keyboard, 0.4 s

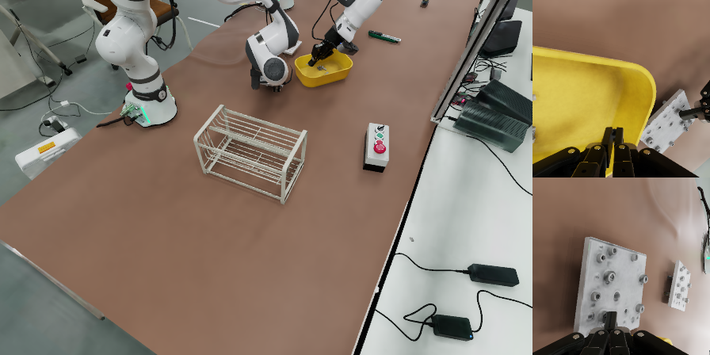R 41 813 1118, 5 64 76, 5 -77 64, 0. L 190 786 1182, -59 81 -3, -66 -50 -56, 7. Camera 869, -1 81 59, 100 1 0

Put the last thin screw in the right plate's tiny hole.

L> a34 r14 s9 k28 e28 j3 x7
